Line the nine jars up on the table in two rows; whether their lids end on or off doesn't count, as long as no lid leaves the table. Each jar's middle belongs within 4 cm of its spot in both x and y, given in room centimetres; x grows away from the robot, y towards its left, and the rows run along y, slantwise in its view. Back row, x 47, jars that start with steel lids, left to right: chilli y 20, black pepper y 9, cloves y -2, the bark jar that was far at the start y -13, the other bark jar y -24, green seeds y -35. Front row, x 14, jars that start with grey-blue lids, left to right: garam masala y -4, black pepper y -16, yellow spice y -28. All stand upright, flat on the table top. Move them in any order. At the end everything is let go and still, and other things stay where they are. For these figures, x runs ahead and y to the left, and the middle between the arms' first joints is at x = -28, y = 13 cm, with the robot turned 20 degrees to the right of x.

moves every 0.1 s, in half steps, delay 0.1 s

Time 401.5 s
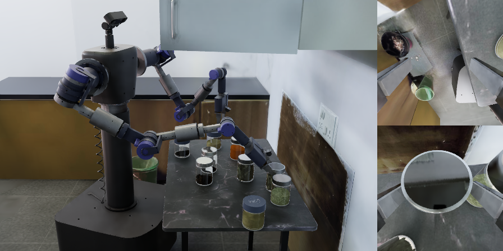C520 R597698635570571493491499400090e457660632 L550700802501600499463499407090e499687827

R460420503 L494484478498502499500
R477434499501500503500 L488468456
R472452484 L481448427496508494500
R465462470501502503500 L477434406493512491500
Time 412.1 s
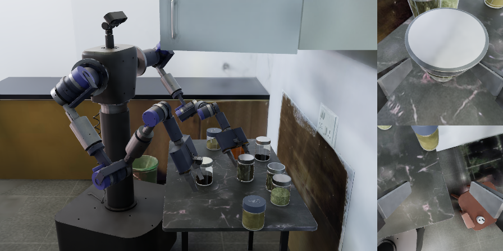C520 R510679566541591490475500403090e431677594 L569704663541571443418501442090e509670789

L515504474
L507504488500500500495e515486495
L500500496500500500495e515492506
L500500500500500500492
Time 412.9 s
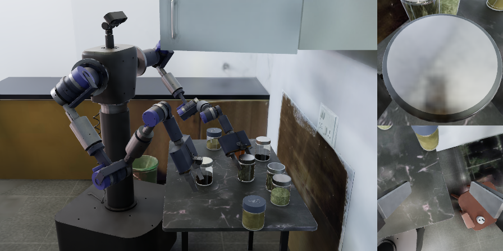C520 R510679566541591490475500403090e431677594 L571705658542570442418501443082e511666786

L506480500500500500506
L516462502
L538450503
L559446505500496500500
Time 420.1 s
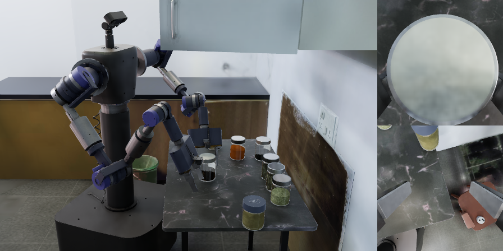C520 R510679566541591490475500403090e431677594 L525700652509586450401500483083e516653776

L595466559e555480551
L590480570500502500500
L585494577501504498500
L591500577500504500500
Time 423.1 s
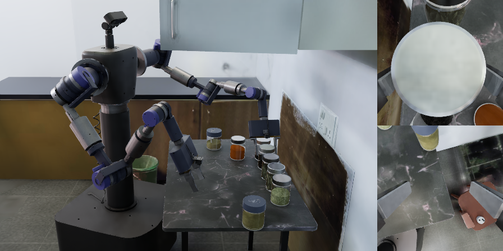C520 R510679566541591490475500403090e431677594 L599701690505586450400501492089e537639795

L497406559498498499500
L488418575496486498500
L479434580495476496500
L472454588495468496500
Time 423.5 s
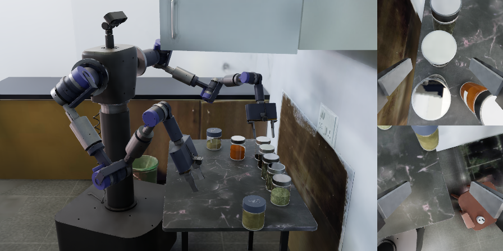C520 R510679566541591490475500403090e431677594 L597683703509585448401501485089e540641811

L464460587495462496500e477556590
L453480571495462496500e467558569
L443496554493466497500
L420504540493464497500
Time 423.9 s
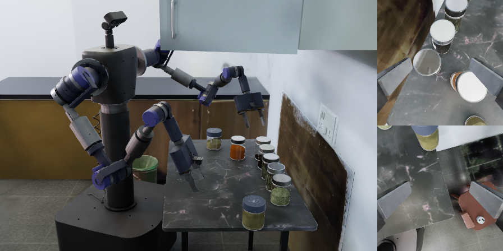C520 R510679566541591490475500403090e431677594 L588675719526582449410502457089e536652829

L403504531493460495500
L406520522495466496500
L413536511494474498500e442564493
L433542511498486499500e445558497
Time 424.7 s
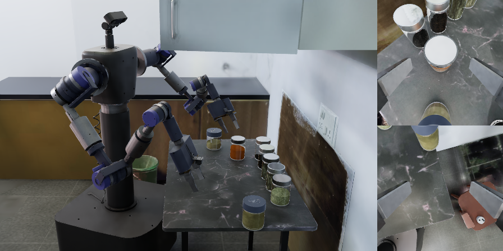C520 R510679566541591490475500403090e431677594 L560685728544578456429501430089e519672835

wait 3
L503530499
L504560495
L511580489
L518586484
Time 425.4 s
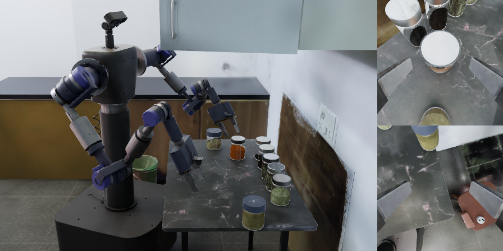C520 R510679566541591490475500403090e431677594 L561692726544578456429500429089e517674836

L525564476e475520487
L531540467e488512471
L525522471
L519508480
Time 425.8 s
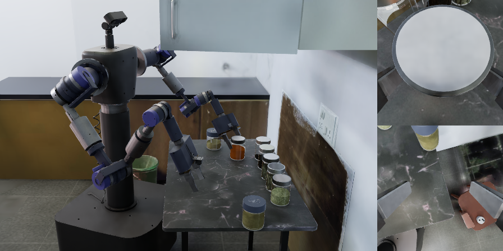C520 R510679566541591490475500403090e431677594 L567705721544579457429501429089e513677834

L509504489500500500495
L502500496500500500495
L500500500500500500492
L500500500500500500492
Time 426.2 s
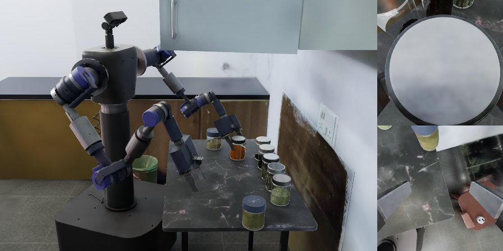C520 R510679566541591490475500403090e431677594 L569705719545578456430501429084e514676832

L500500500500500500492
L500500500500500500495
L505482504500500500495
L510464508500500500495
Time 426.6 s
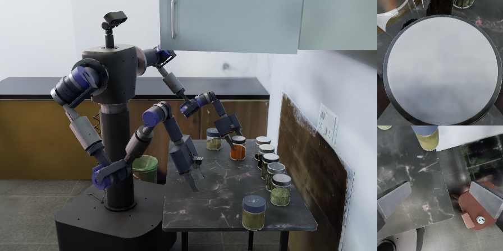C520 R510679566541591490475500403090e431677594 L569705719544578457429501429083e514676833

L527452522500502500506
L546448541
L539464551498502499500
L528484557500504500500
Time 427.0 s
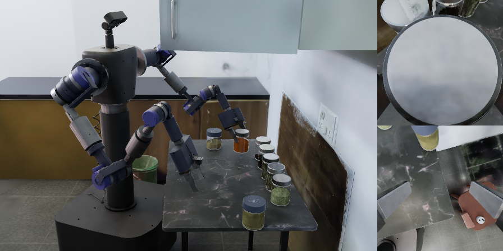C520 R510679566541591490475500403090e431677594 L575696725544578456428501430083e518672836

L542494570500506500500
L558498579500506500500e496488566
L578500563500506500500e505486541
L591502540499506502500
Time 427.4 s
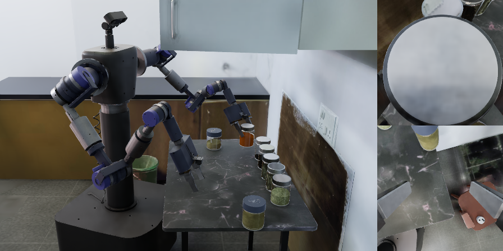C520 R510679566541591490475500403090e431677594 L585695740541579454425501434083e520669848

L576504521
L558504507
L534524501
L515542500
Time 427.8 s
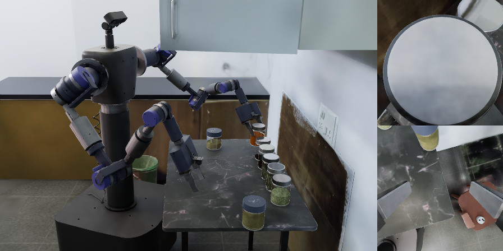C520 R510679566541591490475500403090e431677594 L600696744540579453424501435083e523666849

L504542500
L500534500
L500524500
L500516500
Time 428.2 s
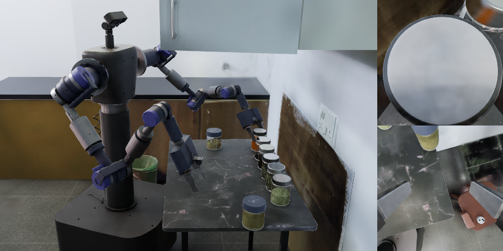C520 R510679566541591490475500403090e431677594 L601705744540579453424500435083e521667849

L500508500
hold
hold
hold
L500498500501502498514
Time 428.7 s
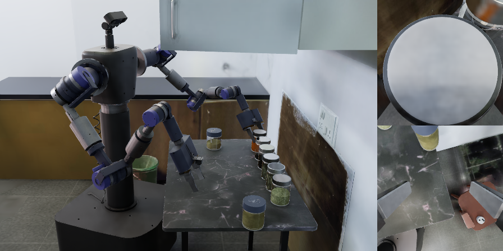C520 R510679566541591490475500403090e431677594 L601705744540579453424500435083e521668849

L501498498501502498508
hold
hold
hold
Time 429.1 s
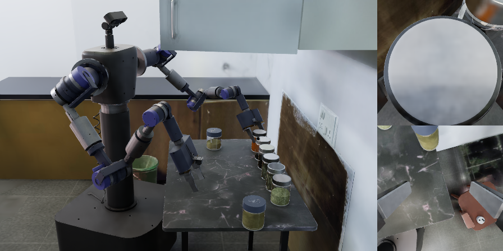C520 R510679566541591490475500403090e431677594 L601705744540578453423501436089e520668850

hold
R504500528 L486484518
R507498557500498500500 L471468533
R509500593501492498500 L460440548500498500500
R513500620502486494500 L454418559
R513500629503484493500 L457414571506488507500
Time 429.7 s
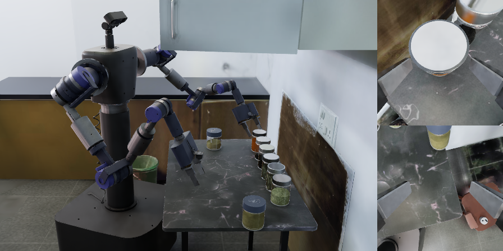C520 R512678579542590491478500402090e432679600 L595695751541578453423501436089e520666856

R513500629503482493500 L459412578508476512500
R514502632503478493500 L463432573510474513500e516486498
R513500634504476491500 L467448569510476513500e515490489
R513500635505474489500e483516547 L465472574512474514500
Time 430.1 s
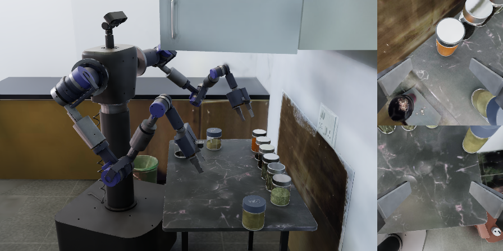C520 R515678608548588499493503400090e431682614 L586680768540585465435499424089e522662861

R512500631503474488500e481514540 L462492580512474514500
R512502631503472488500 L454500595512474514500
R512500633505470489500 L447502606512474514500
R512500633505470489500 L458502584508484508500e472514531
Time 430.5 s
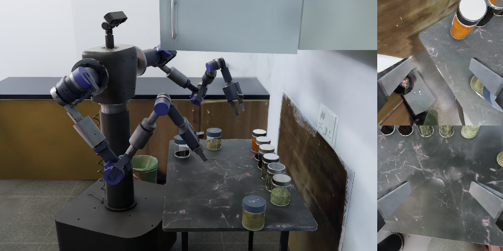C520 R518678636555583512514505401090e427685624 L576677786537591480452499412089e521661864

R513500634504470486500 L469500563503494503500e468520525
R512500633504470486500 L482502532
R510500632505470489500 L497502507
R512500633505470489500
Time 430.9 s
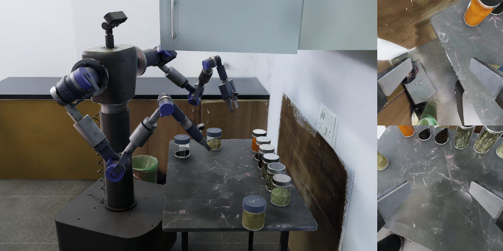C520 R521678665558577528537506407090e424687634 L571678798535592484458500409089e517663869

R512498631505470487500e499500517
R511498630505472489500e505498513
R511502630502474490500
R512500631503474488500
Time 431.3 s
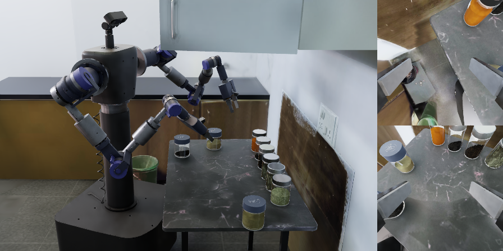C520 R524679693556571543557505418090e424686639 L571678798535592484458500409089e517663869

R512498633504476491500 Le496510490
R510502632503480493500e527484518 Le496512488
R512506631503482493500e530482511
R513518625501484492500
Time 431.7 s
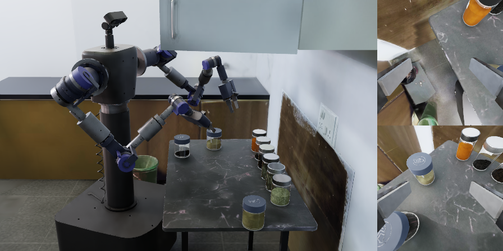C520 R526680723553566554570502429090e427684646 L571678797534592484457500410089e517664868

R509528623500486494500
R506532594502492496500e518486514
R503534564e520492493
R502520531
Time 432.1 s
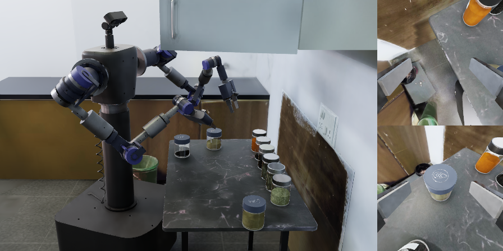C520 R528685746550563559576500435090e430680651 L571678797534592484457500410089e516664868

R502504505 Le497508492
Le497508492
hold
hold
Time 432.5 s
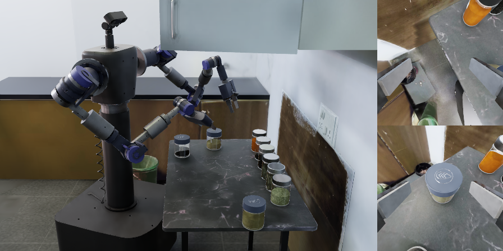C520 R528687748550563559576500435090e431680651 L571678797535592484457500410089e516665867

hold
R508522497500498500500
R513544495
R513566499
R511580505e499510471
R516570518e514498478
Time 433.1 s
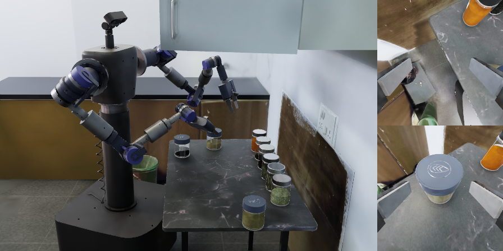C520 R531697748550563560577500436090e430681649 L571678797534592484457500410089e516665867

R526556526
R526534531
R523516533
R520508526e529480503
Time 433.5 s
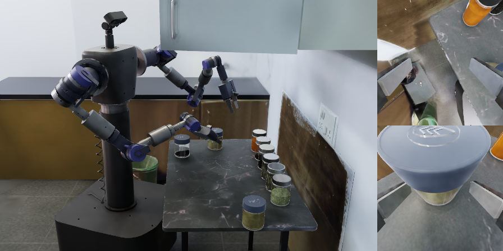C520 R536709752550563559576500435090e433680648 L571678797535592484457500410089e516665867

R516502520e528482495
R510502508500498500495
R501500503500498500495
R500500500500500500492
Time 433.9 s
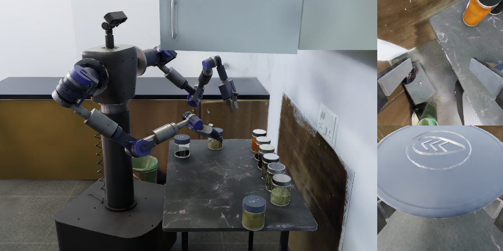C520 R539709756550563560577500436087e438677649 L571678797535592484457500410089e516665867

R500500500500500500495
R500500500501500498495e506500492
R500500500500500500506
hold
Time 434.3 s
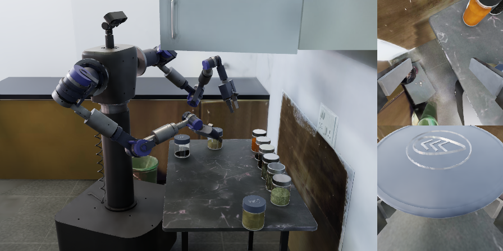C520 R538709757550563560577500436087e438677649 L571678797535592484457500410089e516665867

hold
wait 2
R498482495
R496464488
R491454459
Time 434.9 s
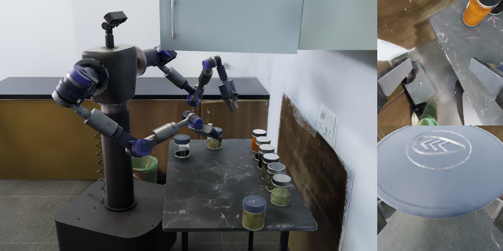C520 R537707756549563560577500436087e439676647 L571678797535592484457500410089e516665867

R487450434500502500500
R495470420e503512432
R503490415500504500500e500512428
R501498394
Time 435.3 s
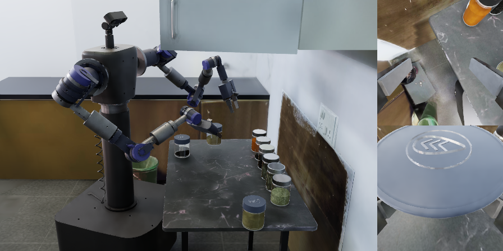C520 R536698742550563559576500435087e438679636 L571678797535592484457500410089e516665867

R493502378500506500500
R478504371500508500500
R464504374500506500500
R450504381499506502500
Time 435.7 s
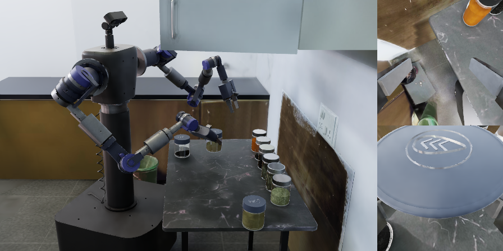C520 R533697717553562557574500432087e432684618 L571678797535592484457500410089e516665867

R438504389e425526425
R441510408500504500500e426522439
R447522424
R463534437
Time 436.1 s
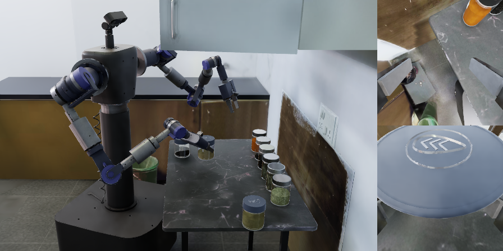C520 R521698695555563556571500430087e417688603 L571678797535592484457500410089e516665867

R477546445
R489540469
R495534487
R497524497
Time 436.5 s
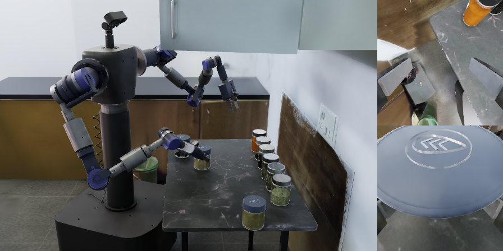C520 R517707685555563555571500429087e408689594 L571678797535592484457500410089e516665867

R497516501
R499508502
hold
hold
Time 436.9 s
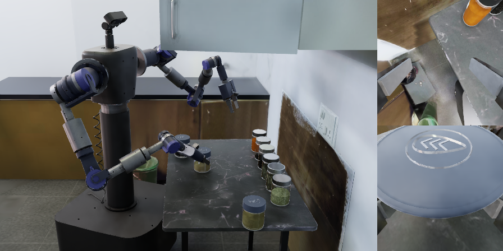C520 R517709685555563555571500429087e406689594 L571678797535592484457500410089e516665867

hold
R499500502500500500514
R500500500
hold
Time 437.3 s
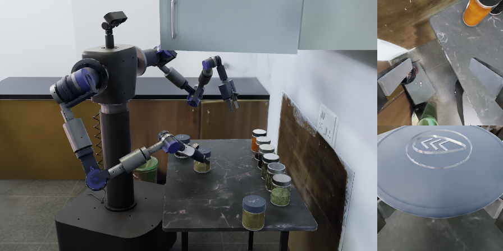C520 R517709685555563555571500429089e406689594 L571678797535592484457500410089e516665867

hold
hold
hold
R480492481
R462484462
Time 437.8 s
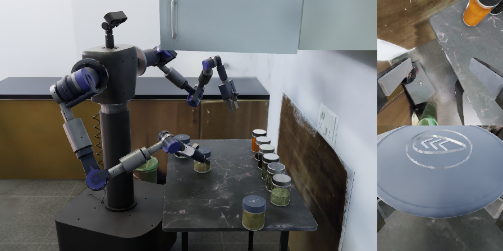C520 R516708685555562556571500430090e406689593 L571678797535592484457500410089e516665867

R456470455
R458452454
R465430466497500501500
R471412475497500503500
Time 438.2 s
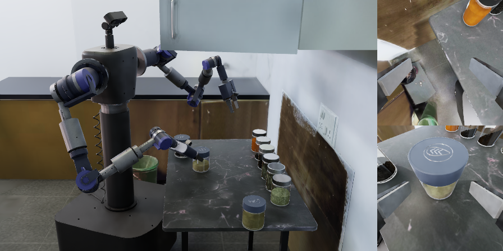C520 R507700677555563555571500430090e402687586 L571678797535592484457500410089e516665867

R477412503494498504500e560490518
R482418527491496505500e583492546
R480440544493496506500
R478458553493496506500
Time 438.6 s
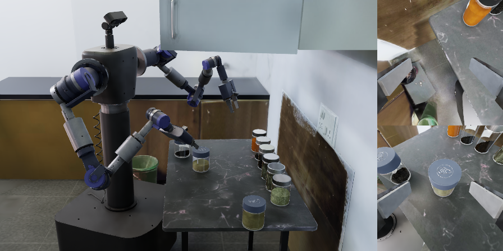C520 R502683678551568553572500431090e414685589 L571678797535592484457500410089e516665867

R469478574492496508500
R458494595490494509500
R453498606490494509500
R450498609490494509500e545494614
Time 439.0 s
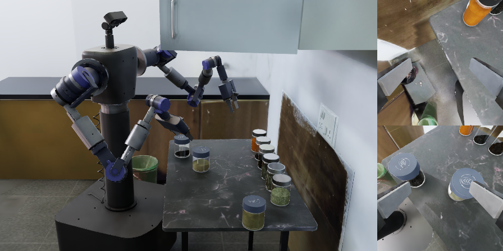C520 R495679695545574550574500433090e427684604 L571678797535592484457500410089e516665867

R455512598491494507500e520502602
R460528590493496506500
R469536569
R476538553
